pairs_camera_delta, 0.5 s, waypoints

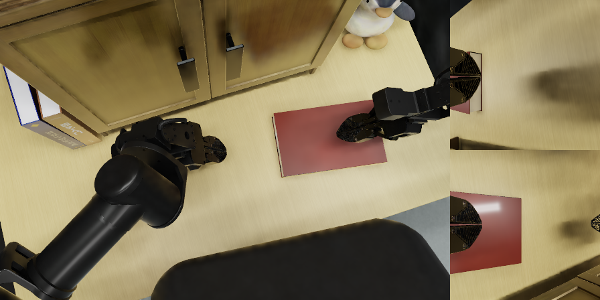R 259 -36 850, -55 23 80, -14 -97 18, 0. L -13 5 845, 48 9 87, -14 -97 18, 0. Camera 969, 0 -18 -98

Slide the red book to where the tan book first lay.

R: position x=+136 y=-22 z=+63 rotation rx=+1.1 ry=+6.4 rz=-1.3 | L: position x=+96 y=-17 z=+72 rotation rx=-0.8 ry=-3.7 rz=+0.6
